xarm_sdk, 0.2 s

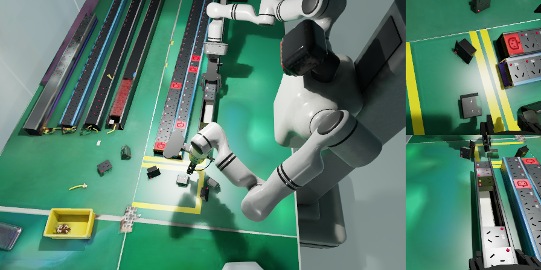R 322 -262 70, 1 57 -82, 100 -1 0, 61. L 353 125 71, 18 -20 -96, -26 -95 15, 47. Camera 262 546 1014, 6 -51 -86, -99 -11 0
right.set_servo_cartesian([322.1, -262.2, 70.3, -179.9, -35.0, 89.3])
right.set_gripper_position(836)
left.set_servo_cartesian([353.3, 125.1, 71.3, 171.1, -12.9, -13.2])
left.set_gripper_position(651)

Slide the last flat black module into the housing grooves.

right.set_servo_cartesian([322.0, -262.1, 70.4, -179.8, -35.0, 89.1])
right.set_gripper_position(281)
left.set_servo_cartesian([364.2, 143.1, 64.2, 175.1, -13.7, -10.2])
left.set_gripper_position(652)
